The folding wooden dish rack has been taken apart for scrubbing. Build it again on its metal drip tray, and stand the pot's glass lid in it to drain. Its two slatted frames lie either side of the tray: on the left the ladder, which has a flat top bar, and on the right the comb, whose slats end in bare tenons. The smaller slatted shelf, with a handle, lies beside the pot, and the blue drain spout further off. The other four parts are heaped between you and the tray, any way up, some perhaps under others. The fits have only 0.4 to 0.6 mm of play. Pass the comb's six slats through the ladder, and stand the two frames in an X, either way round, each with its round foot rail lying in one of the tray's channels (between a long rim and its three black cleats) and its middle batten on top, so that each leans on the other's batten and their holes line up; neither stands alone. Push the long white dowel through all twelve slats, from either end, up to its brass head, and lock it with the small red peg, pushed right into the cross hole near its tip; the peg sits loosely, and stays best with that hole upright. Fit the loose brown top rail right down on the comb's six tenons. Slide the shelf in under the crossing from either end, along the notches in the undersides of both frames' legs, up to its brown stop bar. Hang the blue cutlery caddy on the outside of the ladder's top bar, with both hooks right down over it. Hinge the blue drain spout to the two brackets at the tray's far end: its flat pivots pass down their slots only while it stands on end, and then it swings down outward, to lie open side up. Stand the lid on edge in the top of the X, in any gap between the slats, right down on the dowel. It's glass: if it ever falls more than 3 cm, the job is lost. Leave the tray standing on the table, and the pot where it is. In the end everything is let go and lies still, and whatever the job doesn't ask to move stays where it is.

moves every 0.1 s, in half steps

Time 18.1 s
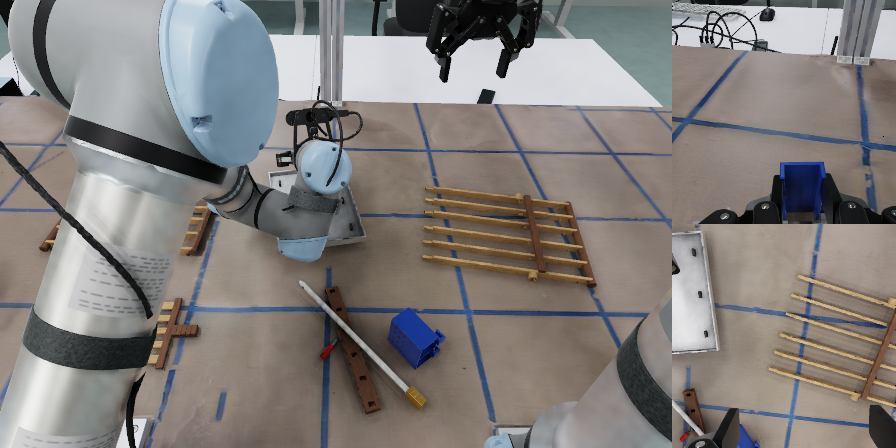C546 R554574400502600495599499514088 L486637441483552584598500520029

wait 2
L498502508482500497490
L496502514464500493490
L495504522446502490490
L495506526432502486490
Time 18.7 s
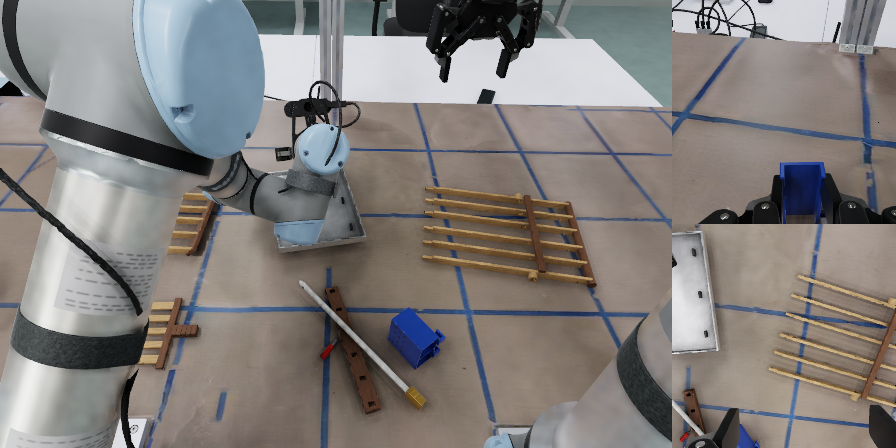C546 R554574400502600495599499514088 L485637443484561578598500520029

L493510526426500484490
L495512524422500484490
L495514522420500484490
L495514520418500484490
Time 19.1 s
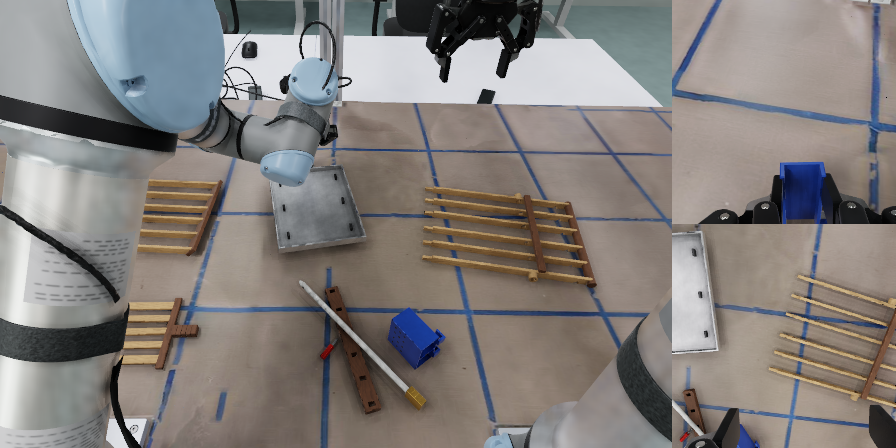C546 R554574400502600495599499514088 L485638447489583555598500519029

L495516518417500482490
L495516518417500482490
L493516518419500482490
L495518518419500482490
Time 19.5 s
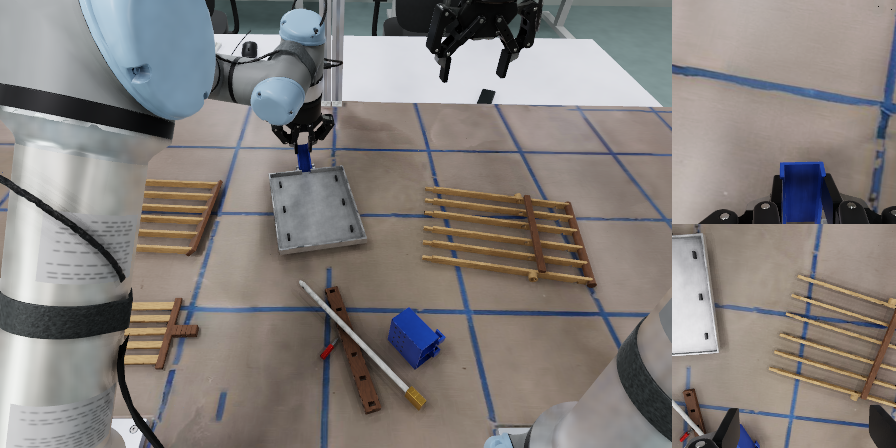C546 R554574400502600495599499514088 L484641450496597523598500519029

L494520516420500484490
L494520516420500484490
L496518512428500486490
L496516510436498486490
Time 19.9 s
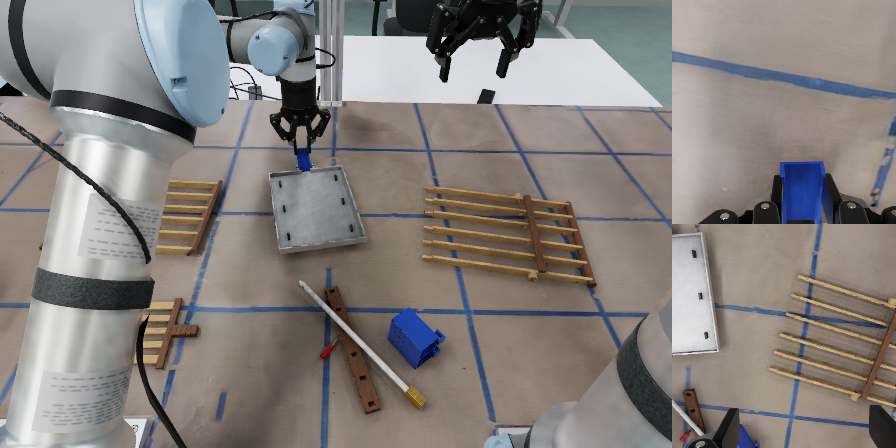C546 R554574400502600495599499514088 L484644452502600490598500519029

L498510506456498489490
L498506504472498493490
L500502502486500496490
L500498500492500498490
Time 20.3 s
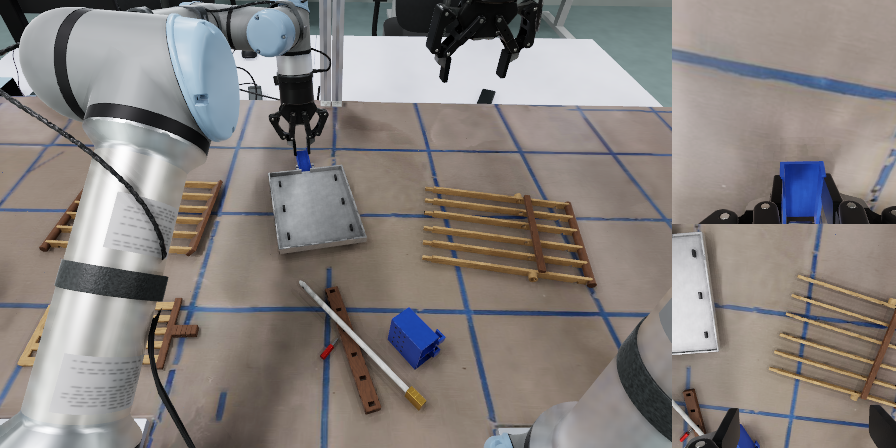C546 R554574400502600495599499514088 L483646453505597476598500520029

hold
hold
hold
hold
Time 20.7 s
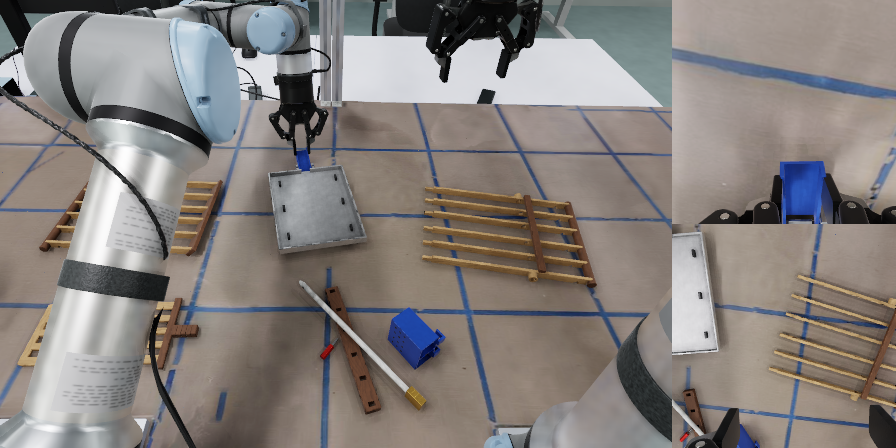C546 R554574400502600495599499514088 L483645452505596474598500520029

hold
hold
hold
R524526495498522502460 L500500500502500500521
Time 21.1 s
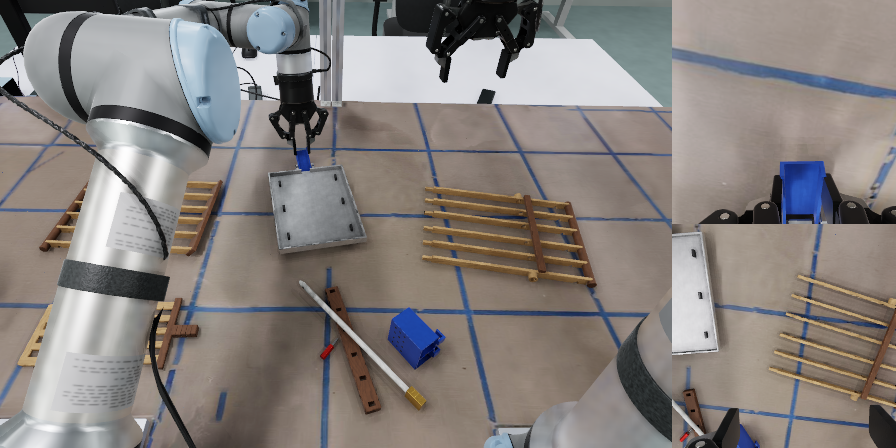C546 R554575400502600495599499514088 L483645453505596474598500520029

R548552489498544504460 L500500500502500500521
R580586482496574506460 L500498500502500500521
R605610477494598508490 L500496500500500500521
R621628473492614508460 L500496500500500500519
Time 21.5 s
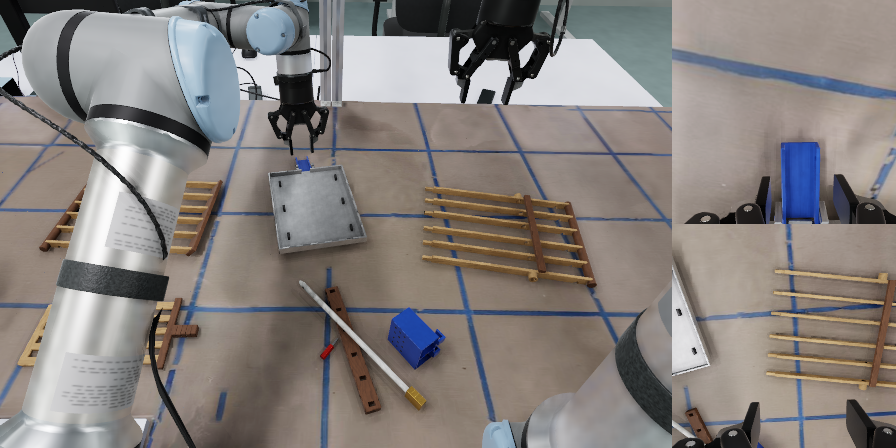C546 R562583398499600493599501488055 L483645453506597475598500520048

R631640470492622508462 L500496500
R635646468492628508476 L500468490
R637648468492630510476 L499440482
R637648466492630510483 L493416470502496502500
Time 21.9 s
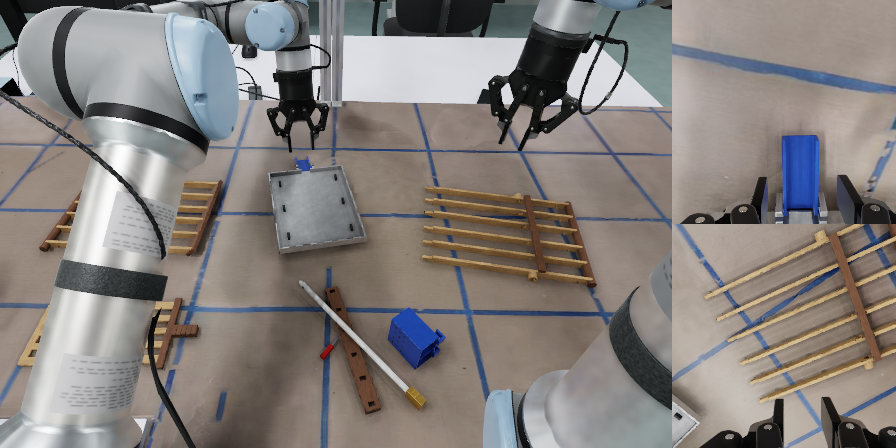C546 R578601395491599493580503440027 L483642452506597475598499520050

R637648466492630510495 L485402460502492504500
R637648466492630510500 L456418447510476512474
R637650468492630510500 L426438436517462520474
R633646468492626510500 L388468425527442531474
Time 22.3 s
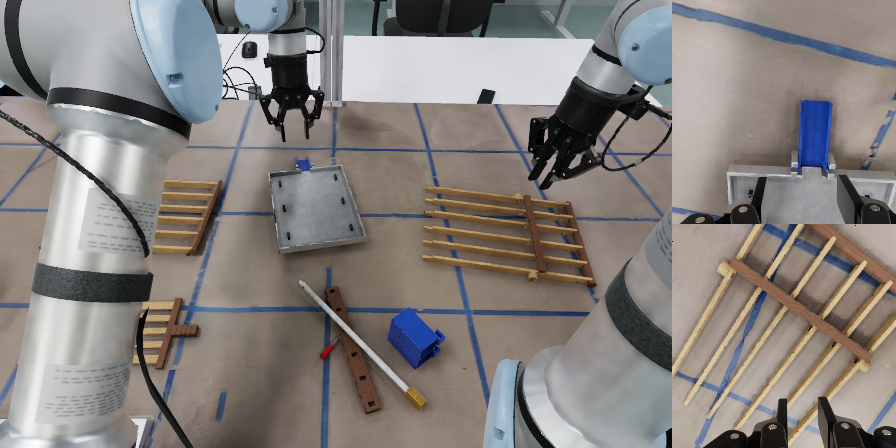C546 R595618391484599497537503407024 L479632446503598479596503528045

R629642470492622510500 L356492414533426539490
R609618475492602508500 L333508405539414545485
R589596479494584506500 L319518399541406547500
R560564484496556504500 L313524395543404549500
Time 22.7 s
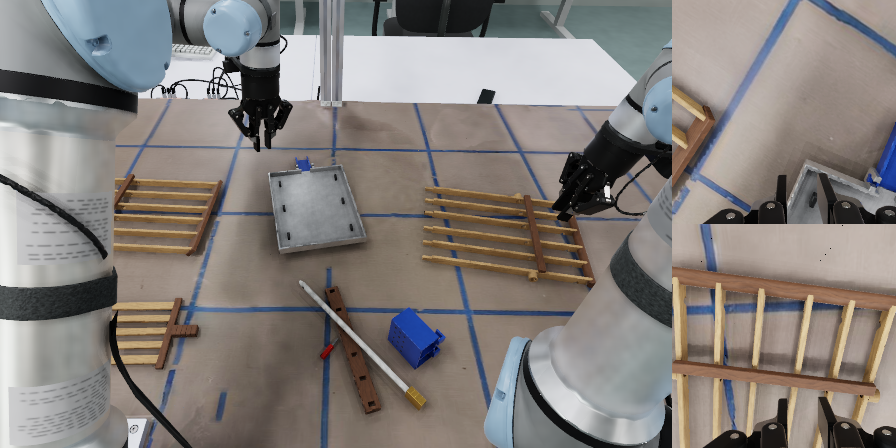C546 R608633389480598502494501400024 L461632436490599493580512559024

R536540491498534502500 L309526395545402549500
R518522493498518502500 L309526393545402551500
R508512498500508500500 L309524393545402551500
R504506498 L317522397543406549500
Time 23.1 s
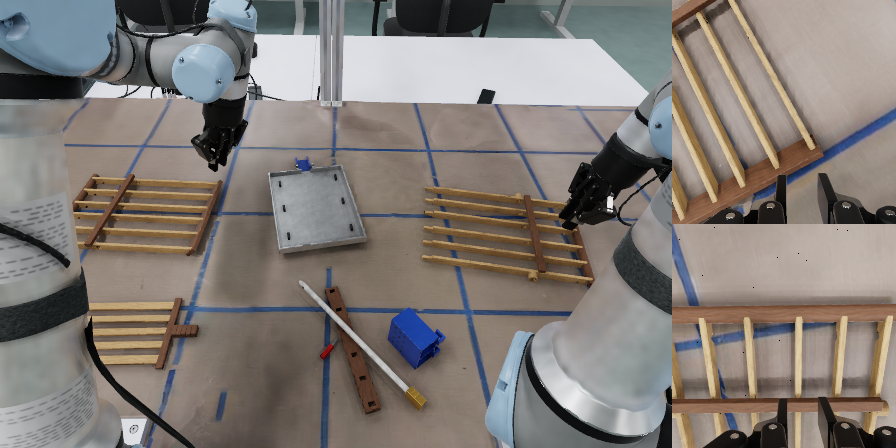C546 R612637388480598503483500401024 L438635423470595503547512587024

R502504498 L325522403541410545500
L356518420535426537500
L384514435527440529500
L423510456519460519500
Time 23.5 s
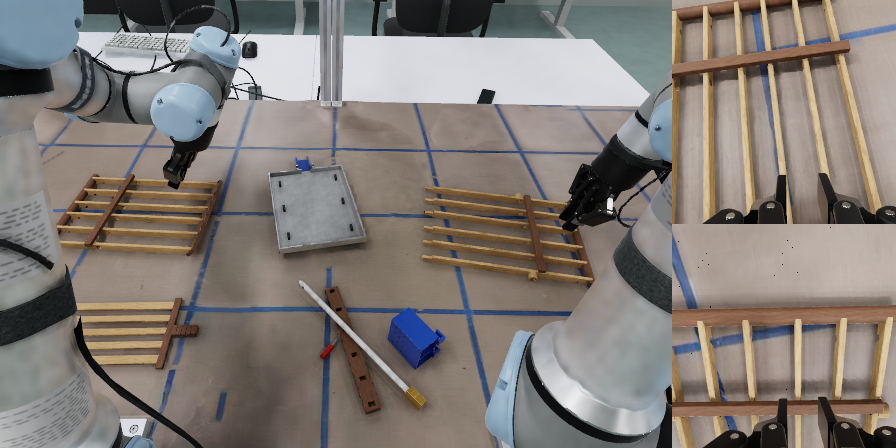C546 R612637387480598504482500402024 L420637413454589504515503599024

L453506473510476512500
L474504485506486508500
L488504492502494504500
L494502496
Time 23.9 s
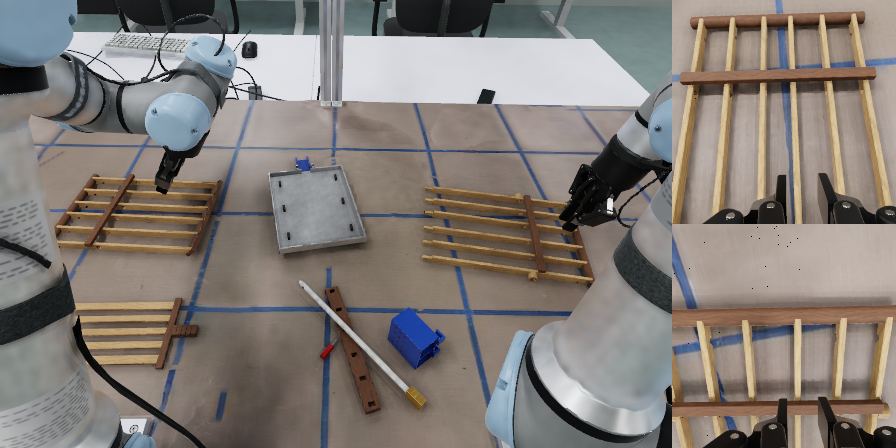C546 R612637387480598504482500402024 L415637411450587504507500600024

L496502498
hold
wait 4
R496524502 L490524502
R490550504 L476546503
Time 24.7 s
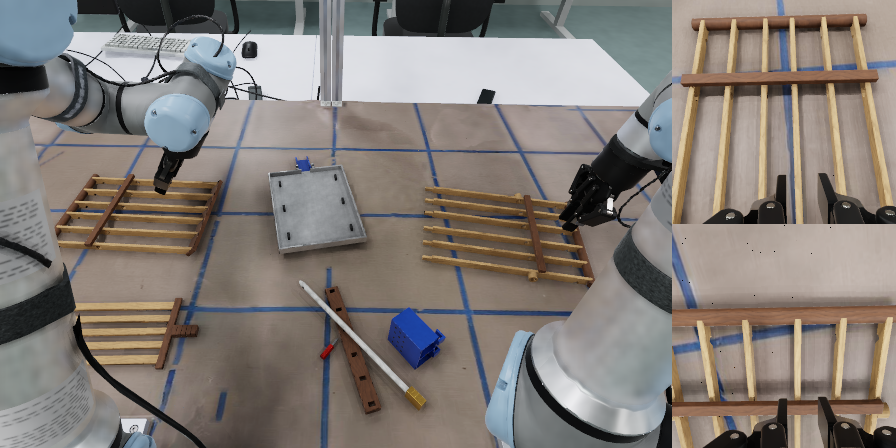C546 R612637388480598504483500402024 L415638411450586504507500600024

R488568504 L468562503
R484580502 L462570503
R486574500 L466564501
R486566500 L468558501
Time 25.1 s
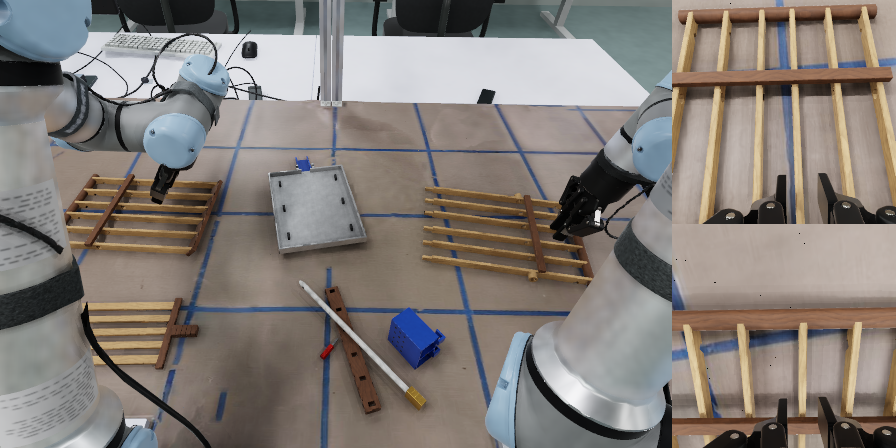C546 R610646388480598504483500402024 L410645411450586504507500600024

R488556498 L474548501
R488550498 L476544501
R492536498 L484530500
R494524498 L490520500
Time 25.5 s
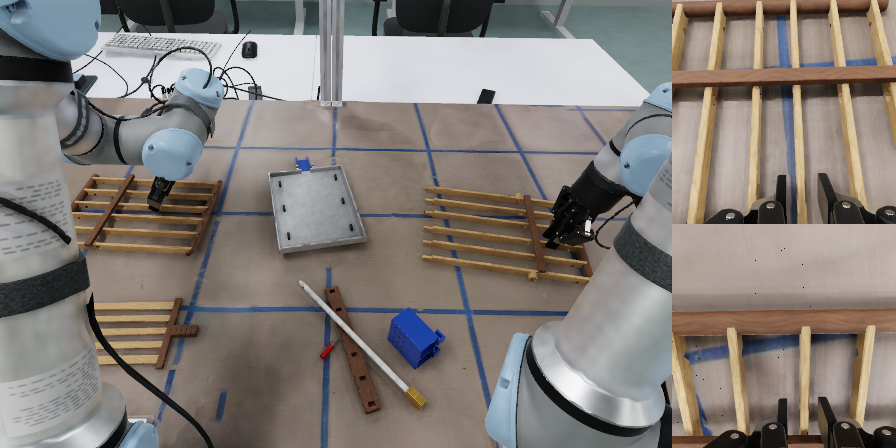C546 R609651388480598504483500402024 L407650411450586504507500600024

R496516498 L494512500
R496510498 L498506500
R498506498500502502476 L500504500500500500476
R498504498500502500476 L500502500500500500476
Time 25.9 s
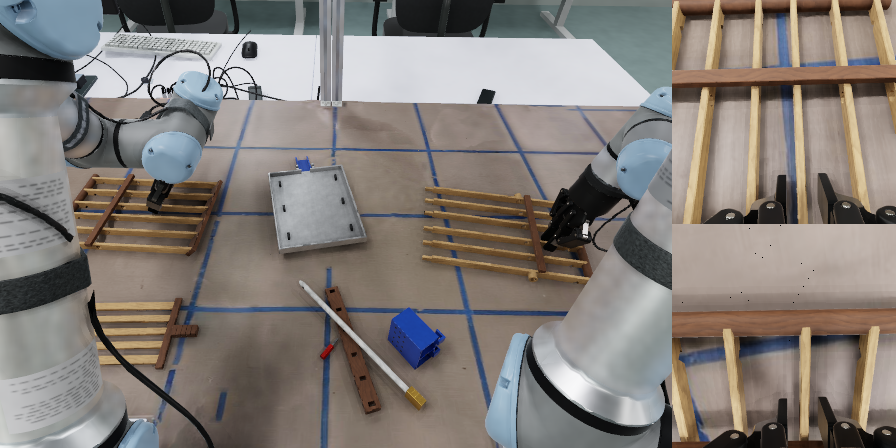C546 R609653388480598504482500402024 L407651411450586504507500600024

R498502498500502500476 L500500500500500500476
hold
R500500500500500500487 L500500500500500500486
R502498500500500500494 L500500500500500500494
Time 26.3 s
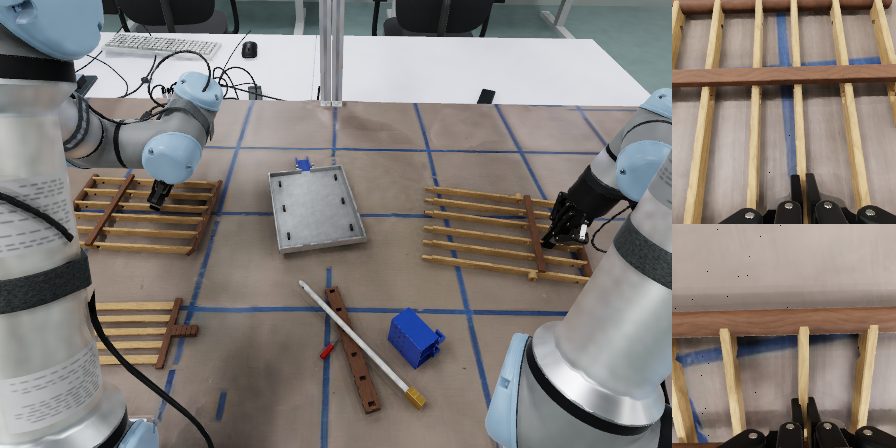C546 R609653388480598504482500402006 L407652411450586504507500600007

R502498500500500500494 L500500500500500500494
R502498500500500500494 L500500500500500500494
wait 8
R496472500 L502470500
R492446502500498502494 L504442498500498498494
R466428507500496508494 L512404496502496492494
R440416514500494516494 L520374495504494486494
R397424521501488526494 L534350491503490478494
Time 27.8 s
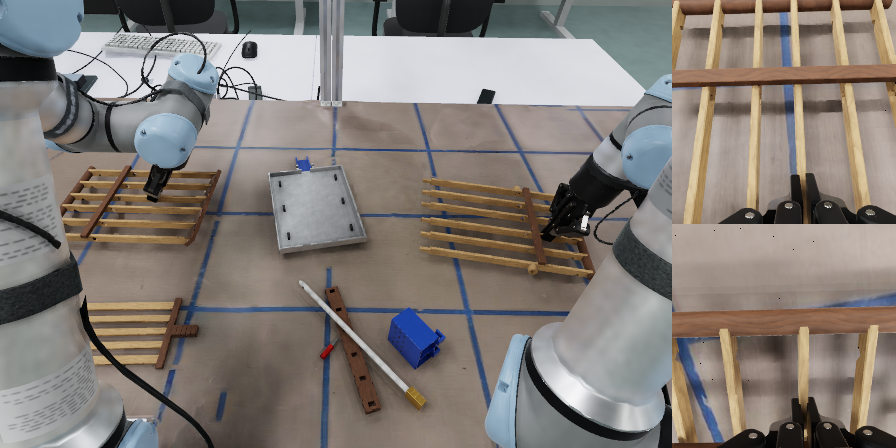C546 R605646389477597503483499402006 L408643411452588503506500600007

R361436528501486534494 L546334487503488470494
R333446533501482542494 L554324484503484464494
R317452535501482546494 L560318482503484460494
R307456537501480548494 L563316480503482458494
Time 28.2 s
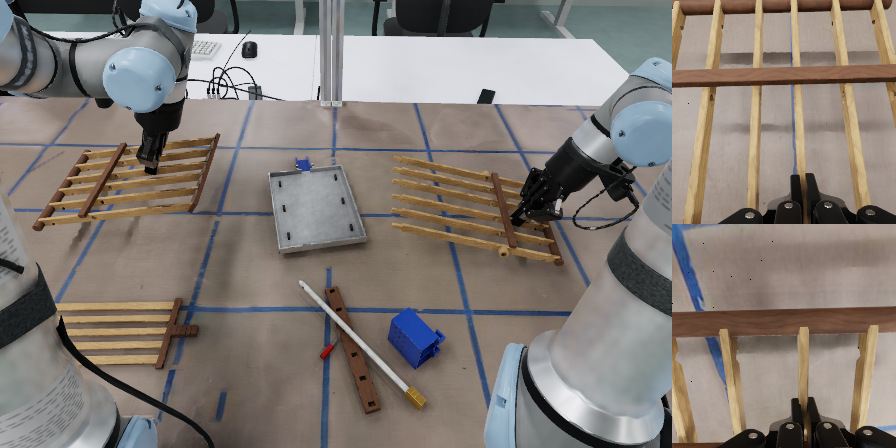C546 R587640392461592502489497401006 L414623409465594501500499600007

R303458536501480548494 L565314478505482458494
R301460536501480550494 L565314478505482456494
R301460536501480550494 L567312478505482456494
R301460536501480550494 L567314478505482456494
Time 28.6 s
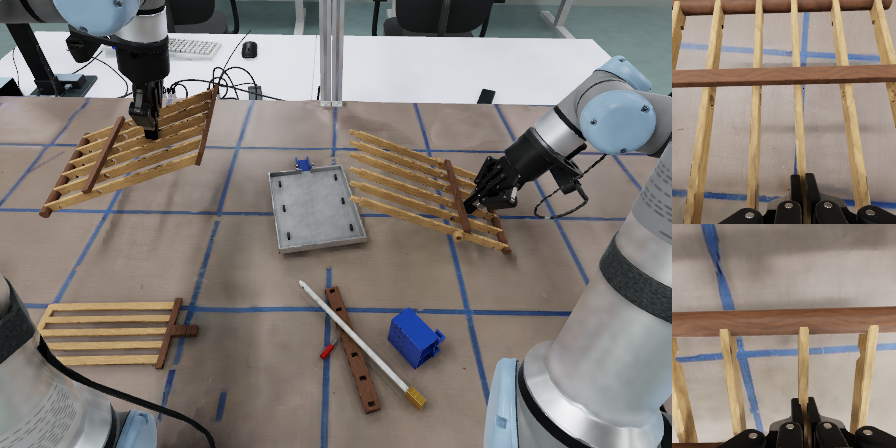C546 R563635396443582498498497400007 L422601407482598501492498600007

R301460536501480550494 L569316480503482458494
R301460536501480550494 L580328484503484462494
R301460536501480550494 L588340490503486464494
R301460536501480550494 L608362497503488470494
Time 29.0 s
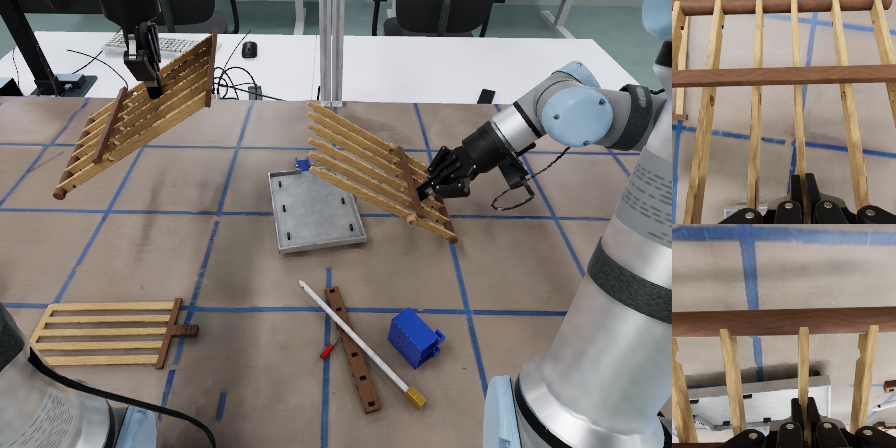C546 R542632400429571494506497400006 L430583405497600501486499599007

R301460536501480550494 L624380504503490474494
R303460536501480550494 L648406514501492482494
R303460536501480548494 L667426521502494486494
R335476529501484542494 L673448525500496492494
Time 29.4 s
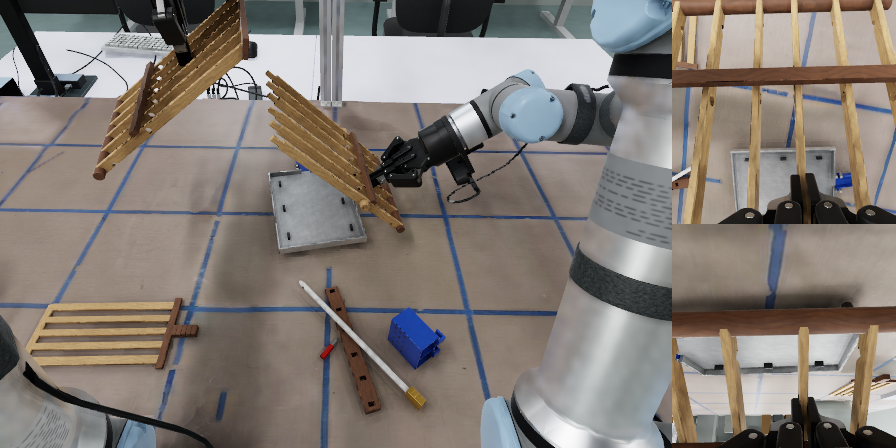C546 R518627404417554488514500401006 L445570406507600502482499598007

R363492524503488534494 L673462527
R406514517503492524494 L647474524
R440530512502494514494 L621482521
R466528507502496508494 L582490514
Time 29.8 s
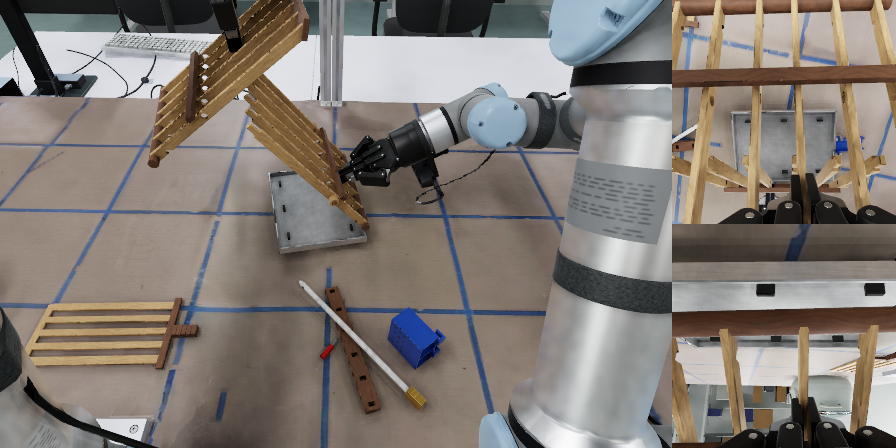C546 R502628407411543484519503402006 L465565410508600502481500598007

R482520505 L550494509
R492512504 L528496505
R496504502 L514496502
L508498502
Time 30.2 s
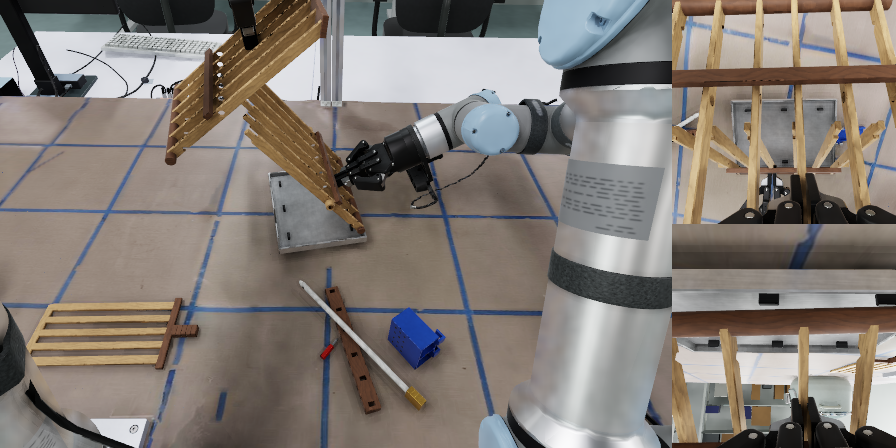C546 R501630407411542483520503402007 L470565410509600502481500598007

L504498500
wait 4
L500504500
R500500498 L502510500
L506514500
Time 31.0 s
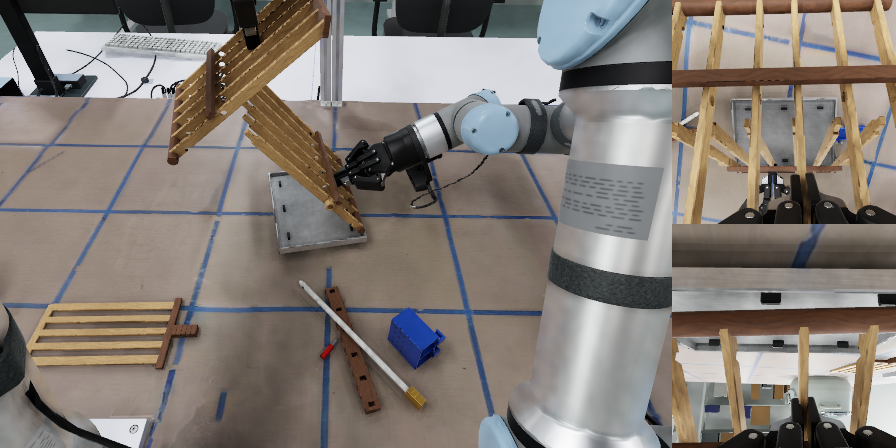C546 R501630407411542483520504402006 L471565410509600502481500598007

L508516502
R500504498 L510518502
R500508500 L510520502
R500512500 L510522502
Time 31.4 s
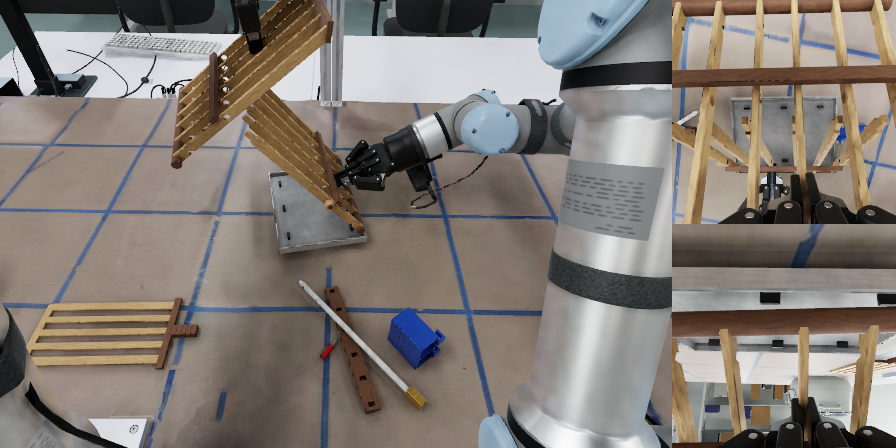C546 R501630407411542483520504402006 L471567410509600502481500598007

R500516500 L512522502
R500516498498502500494 L512522500
R500514496 L512522500
R500514496 L512522500500502500494
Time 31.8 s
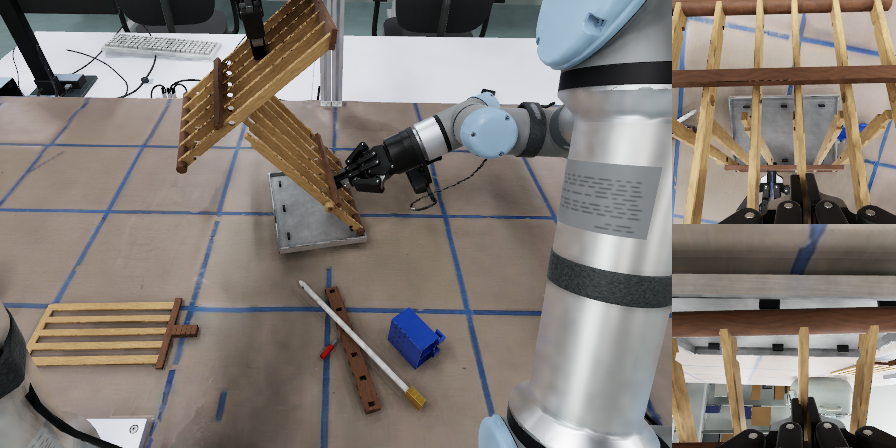C546 R501631407411542484520504402007 L473569411509600502481500598007

R500512498496502500494 L512522502
R500514500 L508516502
R500516500494500500494 L506512502
R500516502 L504508500
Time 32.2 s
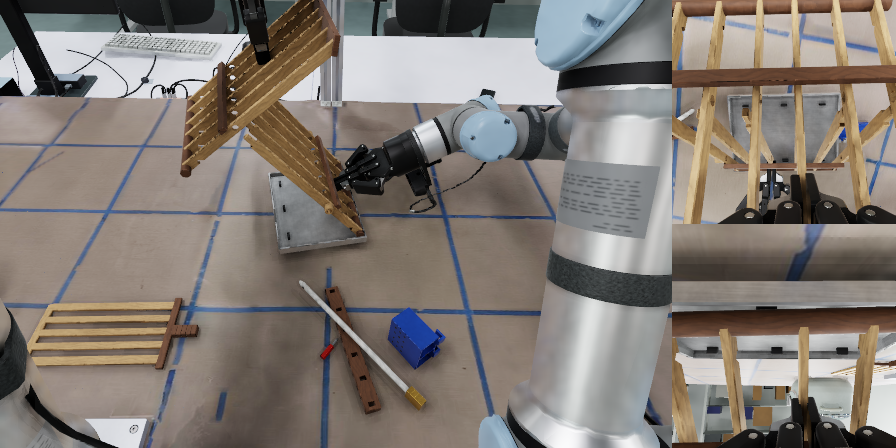C546 R501632407411542484519502402006 L474571411509600502481500598007

R502518502 L502504500
R502514502
R502512502
R500508502
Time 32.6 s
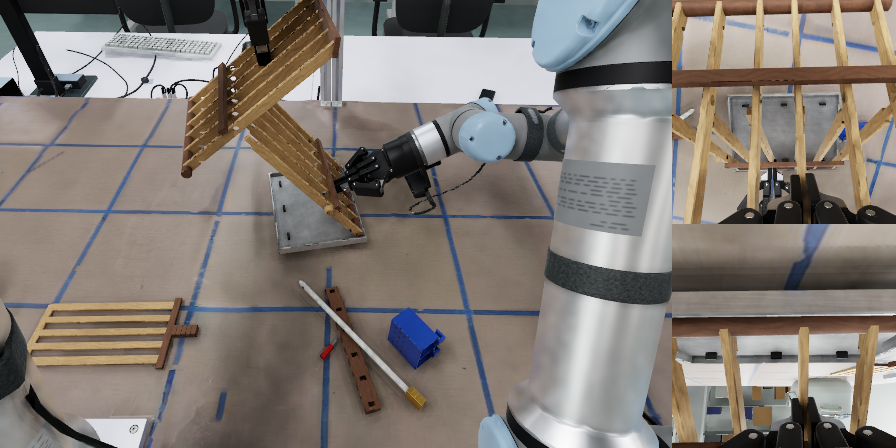C546 R501634407411541483519501402007 L474571411509600502481500598007

R500506502
R500504502
R500504502
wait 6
L500502500
L498506502500500498494
L498508502
L496512502500500496494
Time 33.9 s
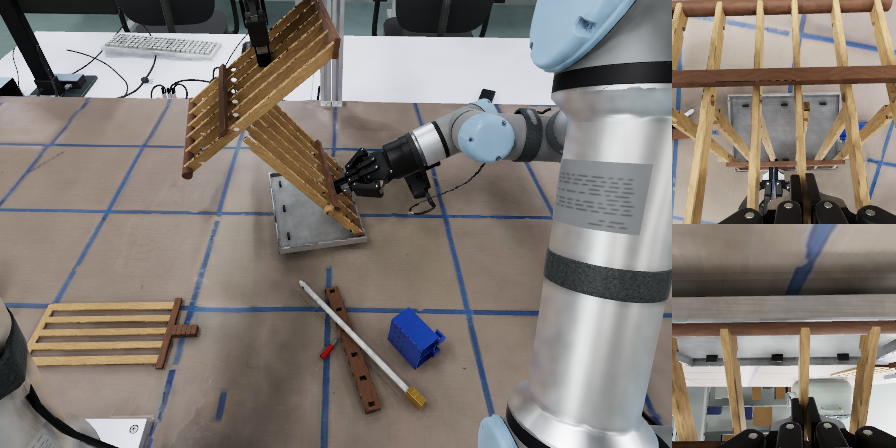C546 R501634407411541483519501402007 L474572411509600502482500598007

L496508502
L496506502
hold
hold
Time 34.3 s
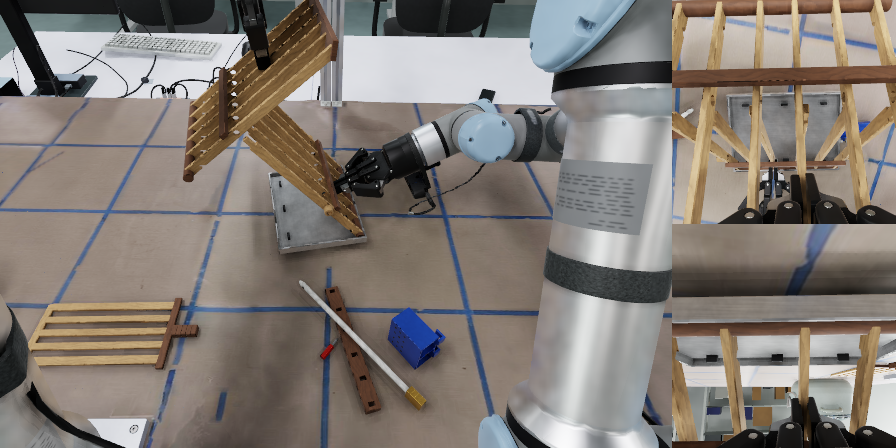C546 R501634407411541483519501402007 L474573411510599502482500598007

L504504502
L510510502
L514516502
L518522503
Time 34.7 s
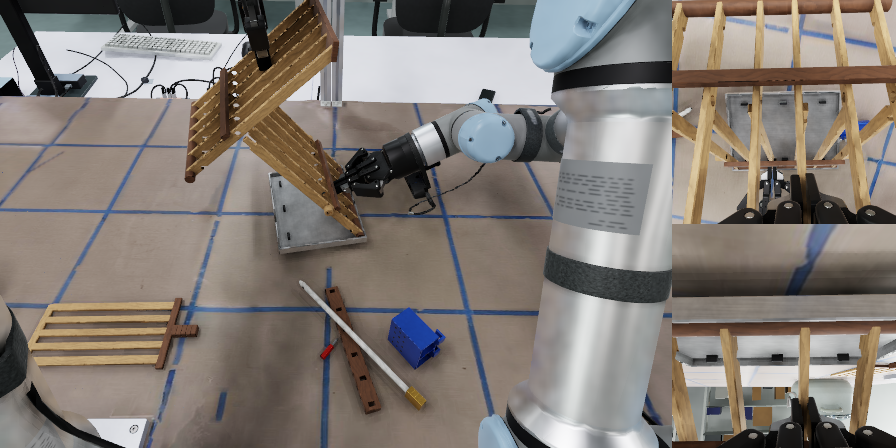C546 R501634407411541483519501402007 L474574411510599502481500598007

L520526503
L520528503
L522530503
L524532503
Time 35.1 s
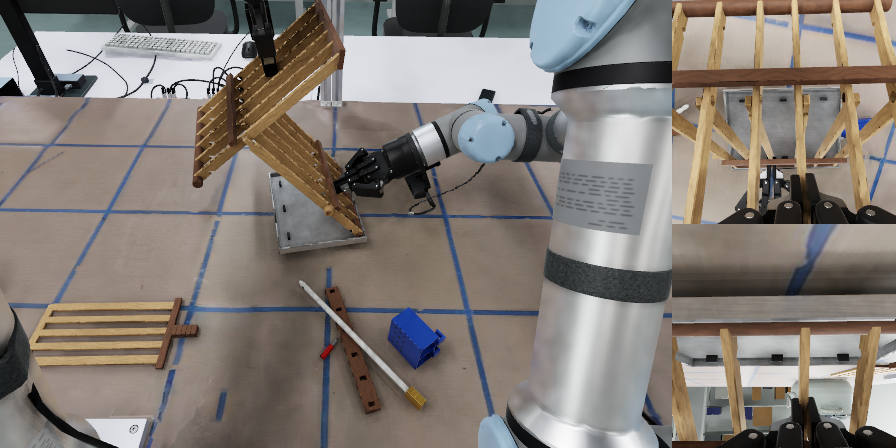C546 R501634407411541483519501402007 L476577412510599502481500598007

L526534505
L526536505
L520528503
L514520504
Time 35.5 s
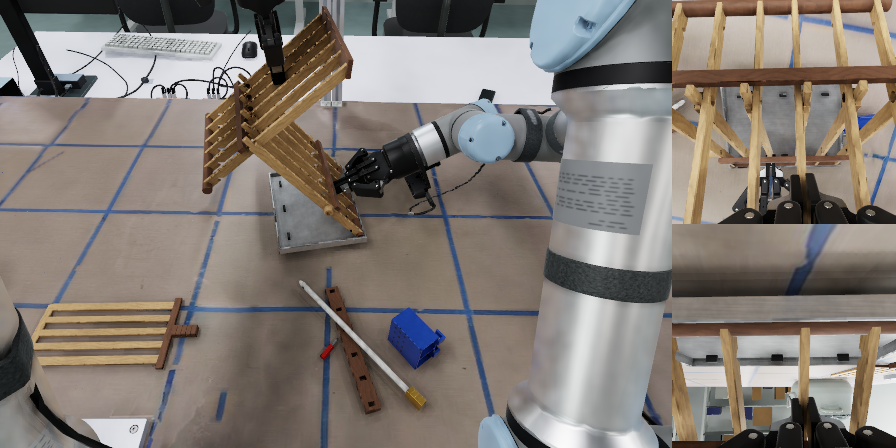C546 R501634407411541483519501402007 L479580412511599502481500598007

L510514502
L506508502
L504506500
L502504500
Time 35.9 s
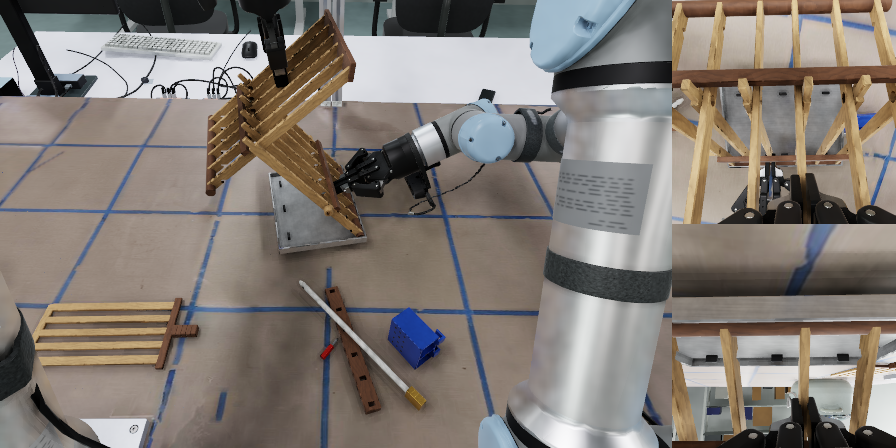C546 R501634407411541483519501402007 L480581412511599502481500598007

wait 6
L514516504
R502500500498500502494 L528534505500500496494
L542552509
R502498500 L552564513500500494494
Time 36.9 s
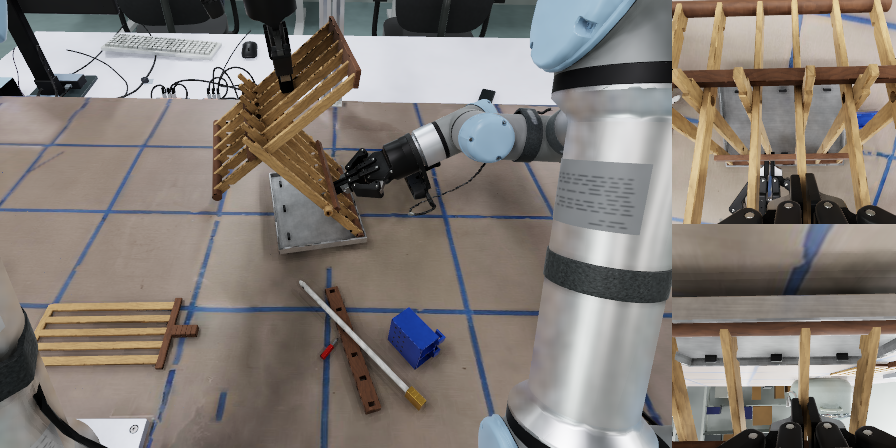C546 R501634407410541482519500402007 L483585413511599502481500598007

L558570512500500492494
R502500502500500502494 L562574512502500492494
L564576512502500492494
R502502502500500504494 L564578510502500492494
